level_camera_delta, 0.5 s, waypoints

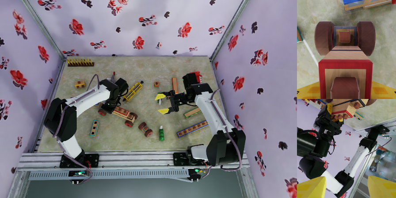R 65 676 343, -92 38 -7, 25 44 -86, 48. L -206 835 399, -24 97 10, 40 1 92, 31. Camera 912, 2 88 48, 100 -2 0

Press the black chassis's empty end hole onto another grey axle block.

R500500500 L494479507494500501469
